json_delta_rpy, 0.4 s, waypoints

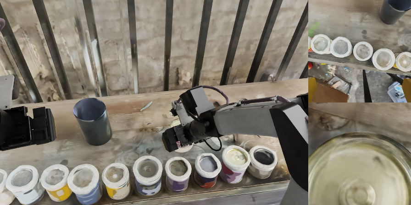R 381 -131 40, 51 10 -86, 18 -98 -1, 93. L 271 259 304, 47 1 -88, 1 -100 0, 94. Camera -73 84 679, 69 -18 -70, -26 -97 0

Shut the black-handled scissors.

{"right": {"position": {"x": -1.8, "y": 0.0, "z": 97.8}, "rotation": {"roll": 0.9, "pitch": -3.5, "yaw": 0.0}, "grip": 1.00}, "left": {"rotation": {"roll": -0.1, "pitch": 0.0, "yaw": 0.1}}}
